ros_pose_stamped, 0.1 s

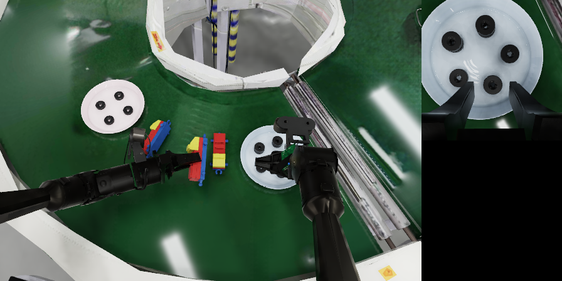R 462 -211 59, 34 6 -94, 19 -98 0, 39. L 398 -8 117, 57 -80 -19, 4 27 -96, 31. Camera 168 -115 748, 41 13 -90, 27 -96 -1
right_pose: {position: {x: 0.4618, y: -0.2108, z: 0.0594}, orientation: {x: -0.980, y: -0.092, z: -0.174, w: 0.016}}
right_gripper: {position: 0.0391}
left_pose: {position: {x: 0.3978, y: -0.0078, z: 0.1172}, orientation: {x: -0.165, y: 0.755, z: -0.582, w: 0.252}}
left_gripper: {position: 0.0310}

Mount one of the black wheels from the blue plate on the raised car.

right_pose: {position: {x: 0.4620, y: -0.2117, z: 0.0408}, orientation: {x: -0.981, y: -0.088, z: -0.170, w: 0.015}}
right_gripper: {position: 0.0381}
left_pose: {position: {x: 0.4028, y: -0.0058, z: 0.1305}, orientation: {x: -0.169, y: 0.734, z: -0.602, w: 0.265}}
left_gripper: {position: 0.0000}
